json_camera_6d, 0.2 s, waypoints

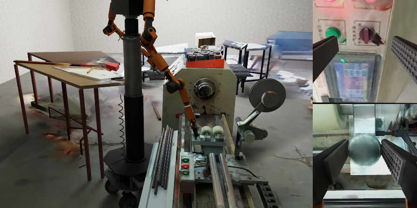R 239 174 1665, 32 90 29, -11 34 -93, 45. L 68 -313 2679, 70 69 18, -71 65 26, 71. Base. Camera 988, 0 -94 -34
{"right": {"position": [0.239, 0.174, 1.665], "rotation": [0.940, -0.267, -0.213, -0.114, 0.342, -0.933], "gripper": 0.045}, "left": {"position": [0.068, -0.313, 2.679], "rotation": [-0.066, 0.311, -0.948, -0.708, 0.654, 0.264], "gripper": 0.071}, "base": [0.000, 0.000, 0.000]}

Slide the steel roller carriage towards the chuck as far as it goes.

{"right": {"position": [0.239, 0.174, 1.665], "rotation": [0.940, -0.268, -0.213, -0.114, 0.341, -0.933], "gripper": 0.047}, "left": {"position": [0.066, -0.317, 2.679], "rotation": [-0.065, 0.311, -0.948, -0.708, 0.655, 0.263], "gripper": 0.073}, "base": [0.000, 0.000, 0.000]}
